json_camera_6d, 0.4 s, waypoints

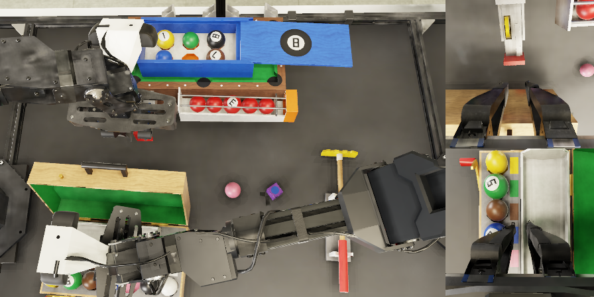R -196 183 679, -53 23 81, 7 -94 32, 13. L -137 -25 666, 4 28 96, 100 4 -6, 19. Camera 782, -1 -33 -95
{"right": {"position": [-0.196, 0.183, 0.679], "rotation": [-0.842, -0.231, -0.488, 0.073, -0.944, 0.322], "gripper": 0.013}, "left": {"position": [-0.137, -0.025, 0.666], "rotation": [0.056, -0.960, 0.275, 0.998, 0.043, -0.055], "gripper": 0.019}}

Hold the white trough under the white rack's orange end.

{"right": {"position": [-0.196, 0.182, 0.676], "rotation": [-0.839, -0.233, -0.492, 0.073, -0.944, 0.323], "gripper": 0.013}, "left": {"position": [-0.140, -0.024, 0.676], "rotation": [0.014, -0.966, 0.260, 1.000, 0.010, -0.016], "gripper": 0.020}}
